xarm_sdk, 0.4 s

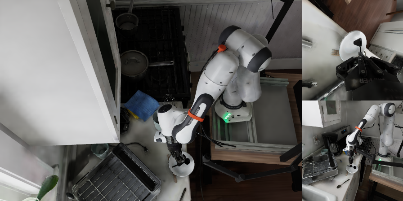R 285 387 74, -28 49 -82, -55 62 56, 2. Camera 399 749 1418, 4 -47 -88, -100 -7 0
arm.set_servo_cartesian([285.4, 386.9, 73.7, 145.9, 5.9, -142.2])
arm.set_gripper_position(20)

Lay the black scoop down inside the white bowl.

arm.set_servo_cartesian([288.2, 386.8, 46.0, 146.5, 5.9, -142.5])
arm.set_gripper_position(209)
